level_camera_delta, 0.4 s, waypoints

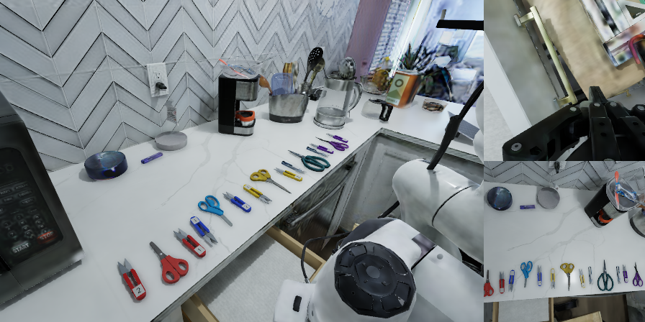R 175 544 183, 12 98 16, 38 10 -92, 0. Camera 478, 3 53 85, 100 -5 0

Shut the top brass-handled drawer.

R494508506499501500501
